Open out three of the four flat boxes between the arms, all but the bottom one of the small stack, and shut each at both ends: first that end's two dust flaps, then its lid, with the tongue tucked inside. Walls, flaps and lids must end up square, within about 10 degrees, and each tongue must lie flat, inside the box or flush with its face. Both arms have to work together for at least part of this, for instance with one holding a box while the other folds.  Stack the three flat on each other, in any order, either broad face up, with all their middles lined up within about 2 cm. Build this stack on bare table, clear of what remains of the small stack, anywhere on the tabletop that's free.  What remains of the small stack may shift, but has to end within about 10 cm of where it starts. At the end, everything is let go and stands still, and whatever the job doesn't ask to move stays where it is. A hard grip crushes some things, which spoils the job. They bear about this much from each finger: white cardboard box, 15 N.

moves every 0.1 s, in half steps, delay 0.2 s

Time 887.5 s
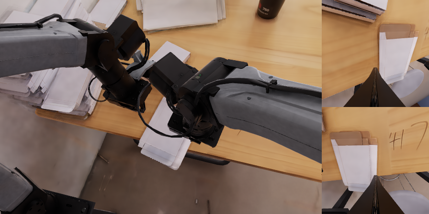C562 R507625301495598518589512457000 L473628316526596490585472455000

R490514504 L504490488500494486500
R494512502 L504486491500496488500
R497510502 L506482494501498490500
R497510502 L508480497501498490500
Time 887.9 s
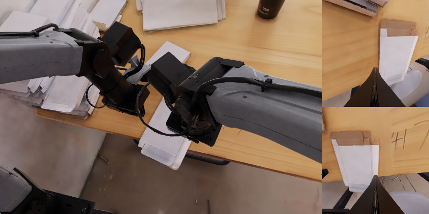C562 R506626301495598517589512456000 L473630314530595490585469457000

R497510502 L509480499501498490500
R497510502 L507480500502500492500
R497508502 L506480498502500492500
R498504501 L506482498503500493500
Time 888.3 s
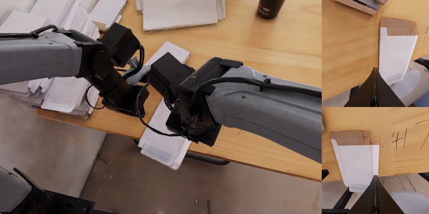C562 R506626301495598517589512456000 L473629314531595490585468458000

L503490498
hold
hold
hold
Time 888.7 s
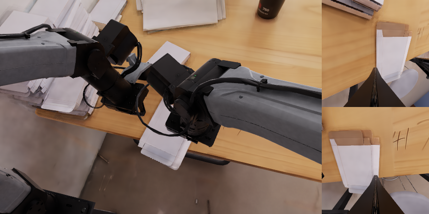C562 R506627301495598517589512456000 L474627314534594491584466457000

hold
R498508501 L503508501
R497518502 L507516500
R498528501 L506526498
R502532496 L506532494
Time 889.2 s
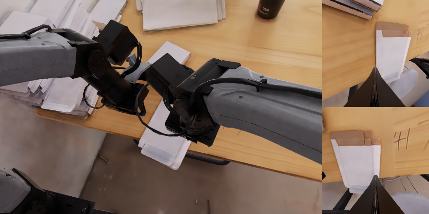C562 R505627302494598518589513457000 L474627315534594492584465457000

R506532491 L502536492493498504500
R511530488495500496500 L501536490493500504500
R514532484494500494500 L500536488493500504500
R515536483491500494500 L500534488494502506500
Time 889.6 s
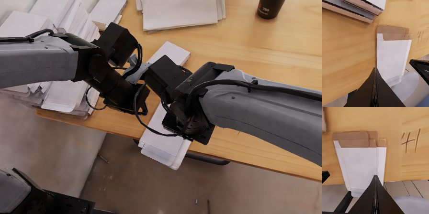C562 R503629304492598520589516457000 L475630316536593494584465458000

R517532482493500493500 L501530490494502506500
R517532482494500494500 L501530490494502506500
R515528483494500494500 L501532490494502506500
R517526482494500494500 L500530488494502506500
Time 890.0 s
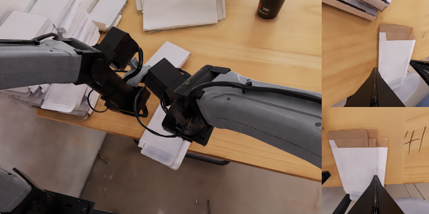C562 R503632304492598519589515457000 L475632316536593494584465459000

R517522482494500494500 L500526488494502506500
R517520482494500494500 L500520488494502506500
R515520483494500494500 L501520490494504506500
R515518483494500494500 L501520490494504506500
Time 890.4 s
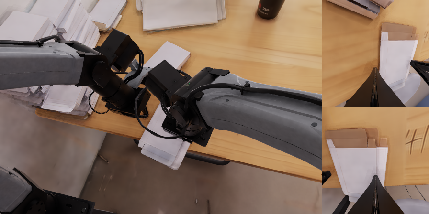C562 R503633304492598519589515457000 L475633315536593494584465459000

R513514487495500496500 L501518490496504505500
R509508492 L502512492
R505504497 L502506496
L499506498
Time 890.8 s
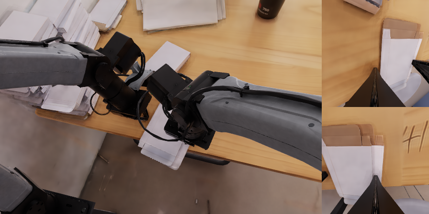C562 R504635302494598517589513457000 L475635314535593492584465459000

L498504501
hold
hold
hold
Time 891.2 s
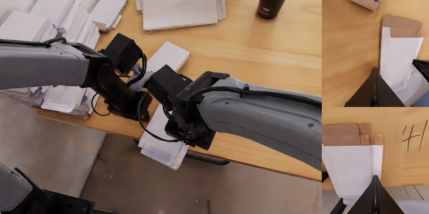C562 R505635302494598517589513457000 L475635314534594491584465459000

R497502502
R489502505
R482502509
R475500513
R469500515
R464500518
R463502516
R463502516
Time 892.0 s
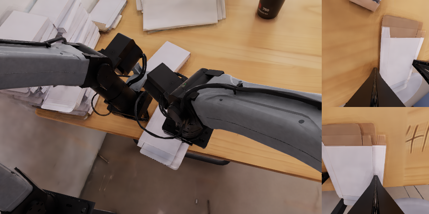C562 R503635303495599516589511457000 L475635314534594491584466459000

R467500516
R465500515505500504500
R463498516504500507500
R463494516504500507500
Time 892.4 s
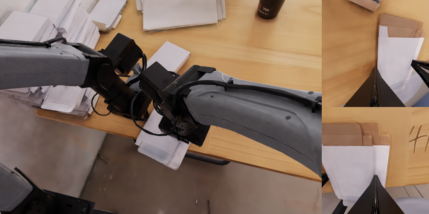C562 R502635303498599514590508456000 L475635314534594491584466459000

R464490518505500508500
R464486518507500507500
R464482518508500509500
R464478518508500509500
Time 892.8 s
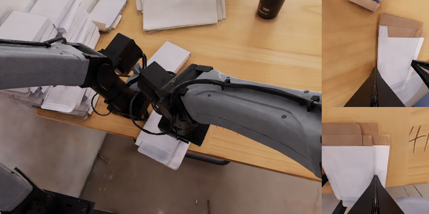C562 R502635303499599514590507456000 L475635314534594491584466458000

R464476518506500510500
R462476519506500510500
R462474519507498512500
R462474519509498511500
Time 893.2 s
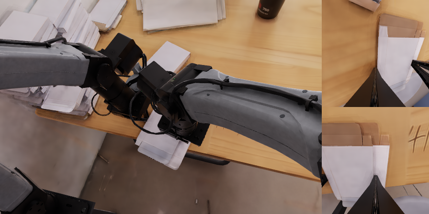C562 R502635303500599513590506456000 L475635314534594491584466458000

R464474518509498511500
R464474518509498511500
R464474518509498511500
R464476518509500511500
R467476516507500512500
R471480514506500510500 L504500495
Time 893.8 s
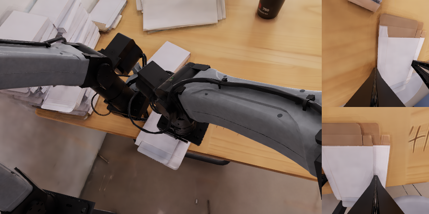C562 R502635304500599513590505456000 L474635315533594492585467458000

R474482512506498510500 L507500493
R475484509505498511500 L506500491495500496500
R477486508504500510500 L508500490495500496500
R477486508504500510500 L508500490495500496500
